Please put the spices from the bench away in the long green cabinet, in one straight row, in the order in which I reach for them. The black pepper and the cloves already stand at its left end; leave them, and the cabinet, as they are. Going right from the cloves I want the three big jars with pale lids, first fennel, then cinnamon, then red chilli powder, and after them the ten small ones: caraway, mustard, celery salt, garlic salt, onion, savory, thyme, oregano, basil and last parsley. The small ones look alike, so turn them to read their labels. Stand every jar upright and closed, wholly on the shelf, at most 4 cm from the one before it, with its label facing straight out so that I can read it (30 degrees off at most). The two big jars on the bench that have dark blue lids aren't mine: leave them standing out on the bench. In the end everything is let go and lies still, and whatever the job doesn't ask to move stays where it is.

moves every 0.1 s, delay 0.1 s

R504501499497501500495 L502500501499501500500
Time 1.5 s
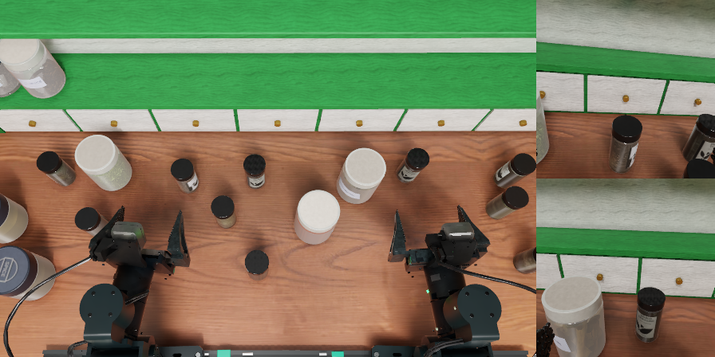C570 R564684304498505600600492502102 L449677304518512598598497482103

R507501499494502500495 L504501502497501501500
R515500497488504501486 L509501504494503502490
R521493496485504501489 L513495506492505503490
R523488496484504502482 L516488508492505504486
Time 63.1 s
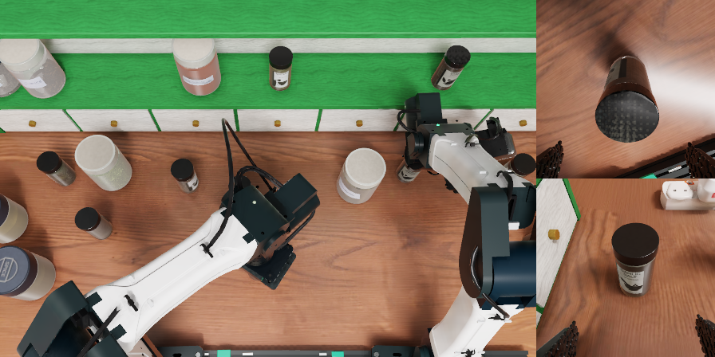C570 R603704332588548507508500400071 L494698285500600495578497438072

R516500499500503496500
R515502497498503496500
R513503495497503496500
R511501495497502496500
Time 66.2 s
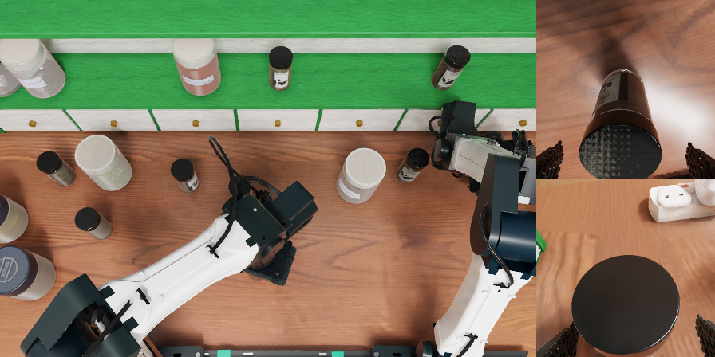C570 R623716332591541496494503400071 L495705286504600498591496459072

R507507499497499500500 L497515500498498503500
R507507499 L497515499498498503500
R505506499 L497513499497499503500
R502504499 L497510499497499503500
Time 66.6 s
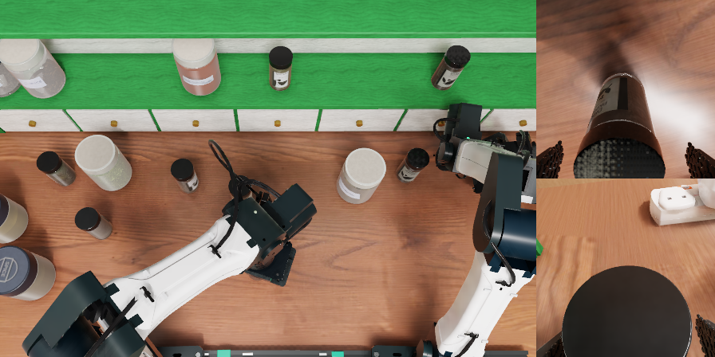C570 R626717332592540495494502400071 L495708286504600498591496460072

R500503500 L497508500498499503500
R499503501 L497508500498499503500
R499503501 L497508500498499503500
R499503500 L497508500498499503500
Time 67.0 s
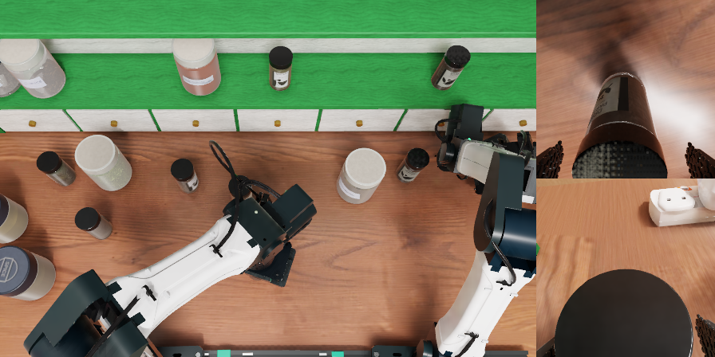C570 R626718331592540495494500400071 L494709286503600497591496460072

R499502501 L498506500
L498503501
hold
hold
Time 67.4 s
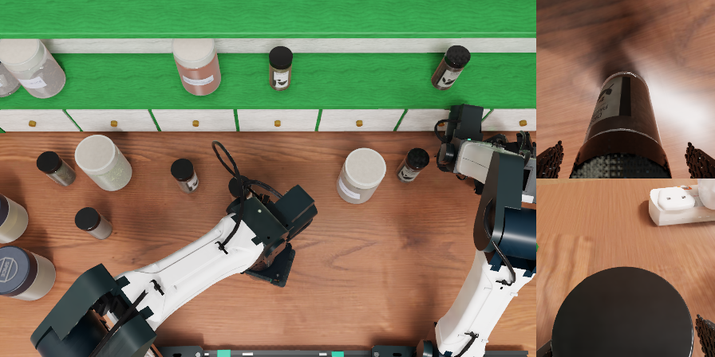C570 R626718331592540495494500400071 L494710286502600495591497460072

hold
hold
R500500501500500501460 L500500500500500500460
R500500501500500501460 L500500500500500500460
R500500501500500501481 L500500500500500500481
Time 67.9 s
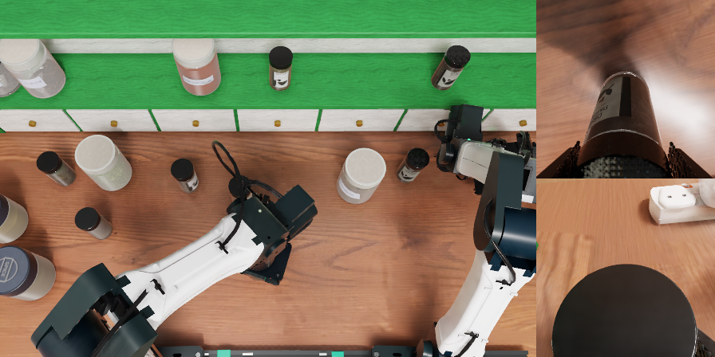C570 R626718331591540495495500400043 L494710286501600495592497460044

R500499501501500500489 L500500500500500500489
R500499501501500500489 L500500500500500500489
R500499501501500500489 L500500500500500500489
R500489503 L502495502
R500478505 L504491503
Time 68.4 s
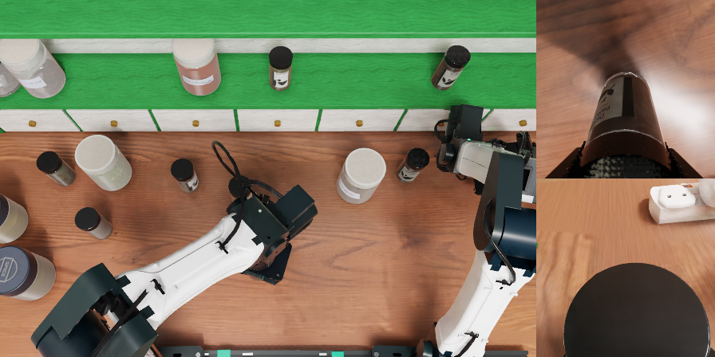C570 R626718331591541495495499400043 L494710286501600495592497460044

R491467508501495500490 L505485504
R481457512504490500490 L506480505
R476452513506488499490 L507478507502500498490
R469455512504484498490 L507482507502521497490
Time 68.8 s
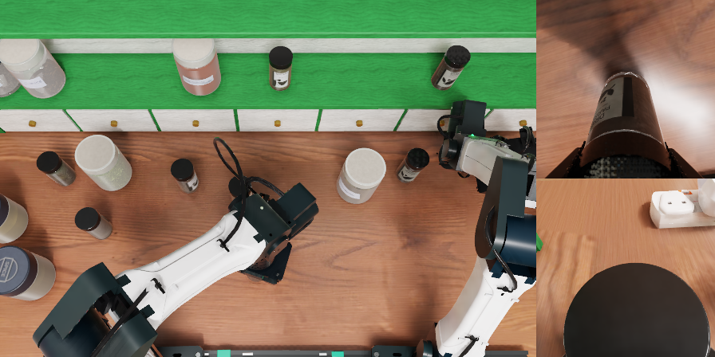C570 R623711332591542500500498400043 L494708286499600494592498460044

R465463511502481498490 L507486506502542496490
R464469509500480499490 L506488505502560496490
R465470509499479499490 L506488505502569496490
R466471510500479499490 L506488506502573496490
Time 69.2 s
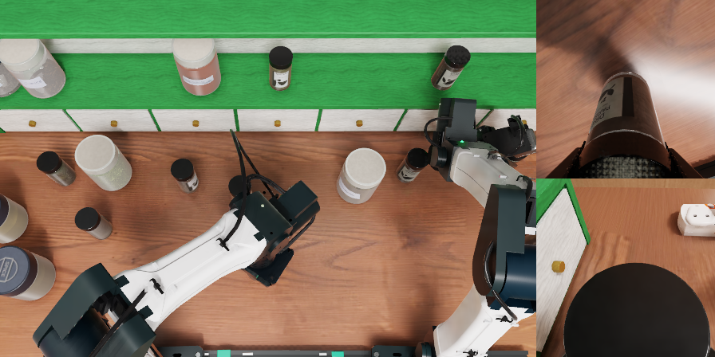C570 R613703336589542518519501402043 L494707285498600493567496426044

R465473510500479498490 L506488505502576496490
R464474509499478498490 L506488505502577496490
R464475509499478498490 L505488505502578497490
R464474509500478499490 L505488504502578497490
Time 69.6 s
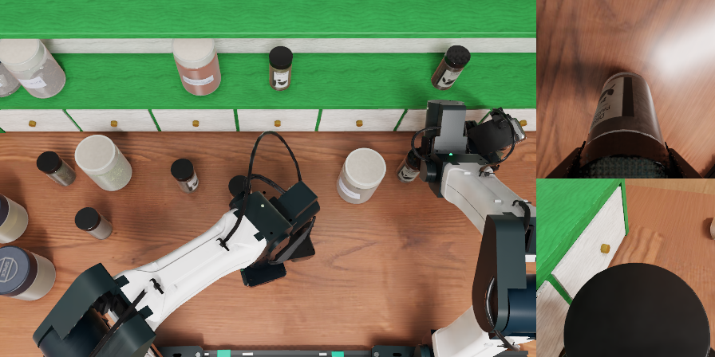C570 R603697339583542536540500408043 L494707283495600492503492400044

R464475510500478499490 L505488504502579497490
R463476510501477499490 L505488503502579496490
R462477511501476499490 L505488503502579496490
R461478510501476499490 L504488502502558497490
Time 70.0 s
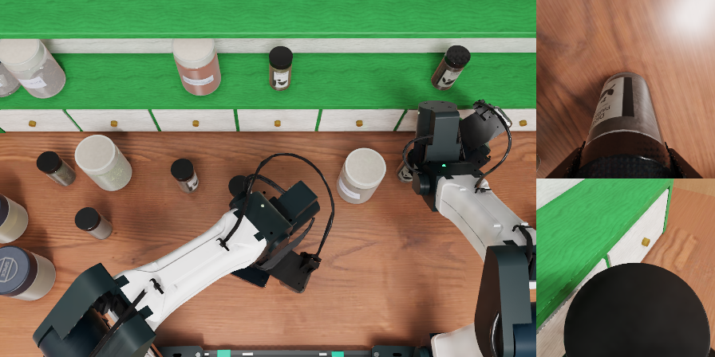C570 R593691342573542553559500419043 L492707281492600494435491424044

R460478510501475499490 L504489502503537497490
R459479510501475499490 L503490501503520497504
R459480510501475500490 L502491501503512497500
R458480511501475500490 L501494499503508497490
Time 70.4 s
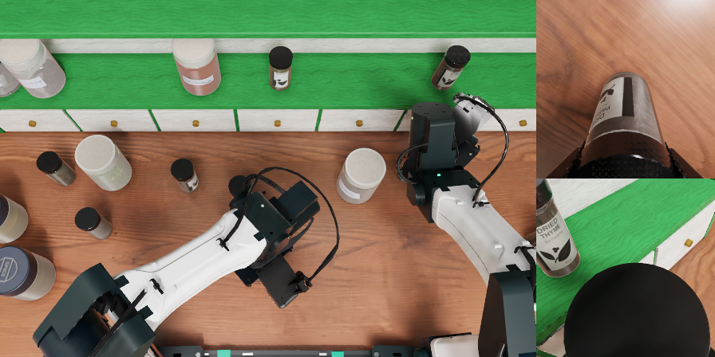C570 R582687346559543568576499435043 L491707281492600496417491445045

R457480511502474500490 L499496498502506498490
R456476513503474500490 L500497498502504498504
R455473514503474500490 L501496500503504498500
R454472515504474501490 L502496500503503498490
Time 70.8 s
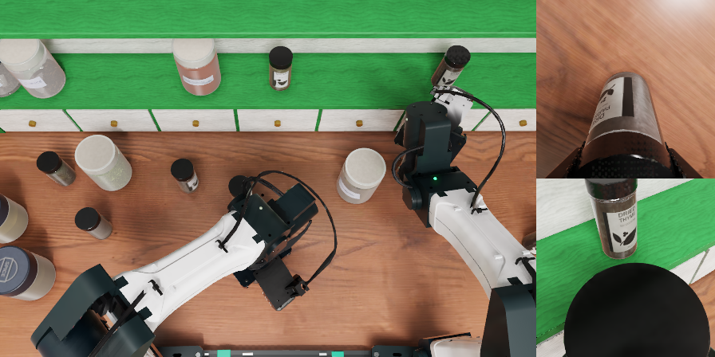C570 R571686349542545579589498454043 L491708281492600496416491446045

R453468516506473501490 L502496500502503498490
R452466517507473501490 L502500500502503498490
R451465517507473502490 L502504500502503498504
R451465518507473502490 L501502499502503498500
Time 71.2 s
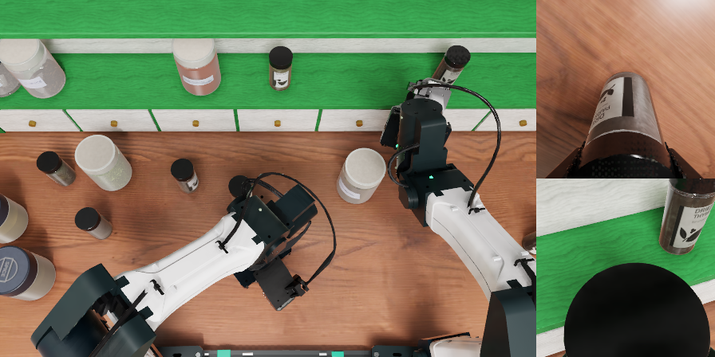C570 R560684352522547586597499476043 L491710281493600497416492446045

R451468518507473502490 L501499499501503499490
R451475518505473501490 L500499498501503499529
R451480519504473501490 L500499498501503499529
R452484521504474501490 L500498498501503500517
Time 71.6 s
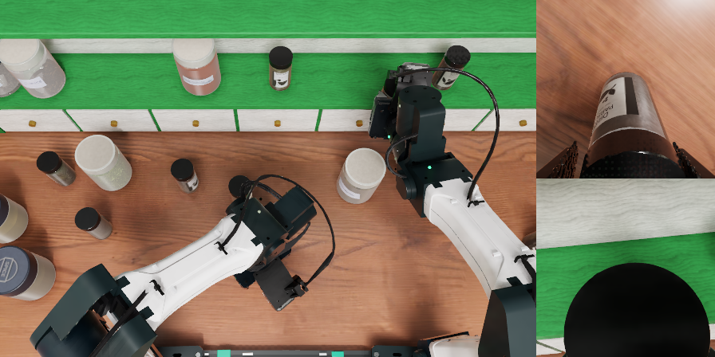C570 R550680358502545589600500498043 L491710281493600497416492446072

R454486522505476502490 L502497499501503499500
R460492525505481502490 L502496500501503499500
R466495528505485502490 L502496500
R472495531505490501490 L501497500
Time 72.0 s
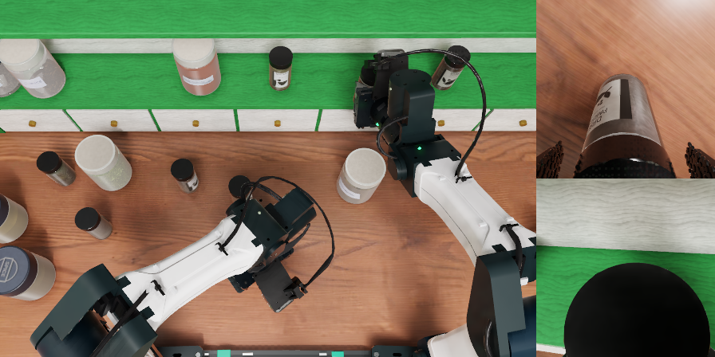C570 R541683365486546588599501515043 L491710281493600497415492448072

R475493532505493501490 L501497500
R480487523506495501490 L501498500
R481486522506496502504 L500499500
R482486522506496502500
